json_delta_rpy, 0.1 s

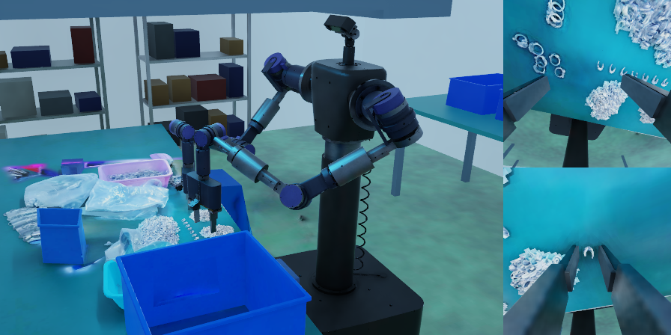R 523 -184 17, 0 -1 -100, -26 -97 1, 24. L 543 125 83, 0 0 -100, 33 -94 0, 90. Camera 938 1677 871, -32 -88 -34, -94 34 0

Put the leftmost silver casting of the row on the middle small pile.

{"right": {"position": {"x": 0.1, "y": 0.0, "z": -1.0}}, "left": {"grip": 0.99}}
